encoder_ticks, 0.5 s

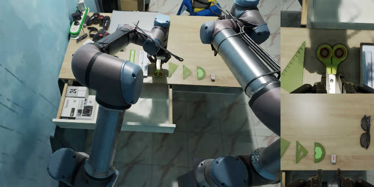R joints -80 -98 -99 -72 90 192, 550 -348 211, 0 -1 -100, -3 -100 1, 31. L joints -110 -131 -79 -66 88 -20, 603 -57 22, -10 0 -99, -2 100 0, 27. Camera -84 -6 997, 45 4 -89, 5 -100 -2
1137,932,918,1227,3067,4235,31,801,556,1147,1297,3048,1822,27

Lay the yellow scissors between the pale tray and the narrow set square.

1137,932,918,1227,3067,4235,31,865,727,1083,1191,3055,1886,27
